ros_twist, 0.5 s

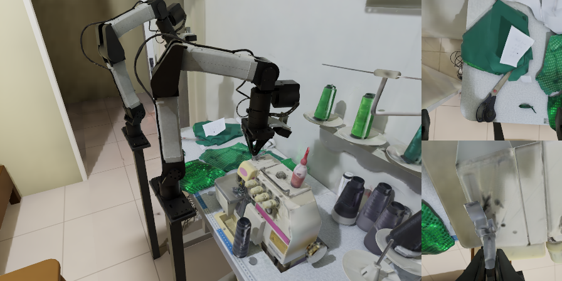R 249 -310 246, -1 1 -100, -28 -96 -1, 11. L 278 269 396, 45 -1 -89, 2 -100 2, 98. Camera -180 -806 659, 42 75 -51, 87 -49 0

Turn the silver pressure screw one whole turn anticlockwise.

right_twist: {linear: {x: -0.001, y: 0.000, z: 0.000}, angular: {x: 0.01, y: -0.02, z: 1.93}}
right_gripper: {position: 0.000}
left_twist: {linear: {x: 0.000, y: 0.000, z: 0.000}, angular: {x: 0.00, y: 0.00, z: 0.00}}
left_gripper: {position: 0.098}
